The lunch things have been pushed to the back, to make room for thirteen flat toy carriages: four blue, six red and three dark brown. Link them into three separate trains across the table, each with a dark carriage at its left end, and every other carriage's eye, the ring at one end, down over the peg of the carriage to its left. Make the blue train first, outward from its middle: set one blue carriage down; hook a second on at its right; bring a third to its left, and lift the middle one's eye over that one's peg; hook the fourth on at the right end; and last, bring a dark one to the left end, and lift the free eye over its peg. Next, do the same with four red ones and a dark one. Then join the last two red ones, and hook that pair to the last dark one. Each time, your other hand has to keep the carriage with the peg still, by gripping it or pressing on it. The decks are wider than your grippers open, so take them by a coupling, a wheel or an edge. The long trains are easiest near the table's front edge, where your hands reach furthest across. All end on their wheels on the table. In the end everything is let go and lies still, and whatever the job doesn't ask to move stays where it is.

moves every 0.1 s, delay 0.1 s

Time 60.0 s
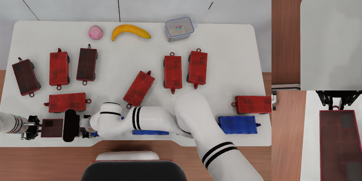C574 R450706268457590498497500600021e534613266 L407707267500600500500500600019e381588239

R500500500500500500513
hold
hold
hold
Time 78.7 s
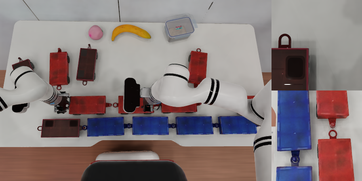C574 R505688291484599507499493600035e571604273 L432707291500600499498501600021e399605256

R460500496502498503500e470510501
R482501499e486508498
R494500498
hold
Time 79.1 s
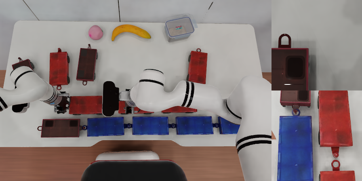C574 R495688290482598508498491600035e561606274 L432707291500600499498501600021e399605256

hold
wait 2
R493504501
R486508501
R474517500
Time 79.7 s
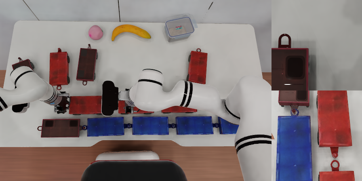C574 R493689291482598509498491600035e558607273 L432707291500600499498501600021e399605256

R467524500
R472529499
R480532499
R491530500
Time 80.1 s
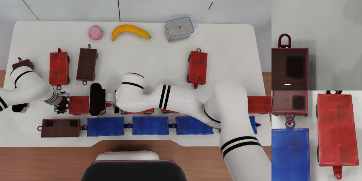C574 R483700292482598509498491600035e549610271 L432707291500600499498501600021e399605256

R494525500
R498517500e492500498
R500510499e495497501
R499502501500500500465
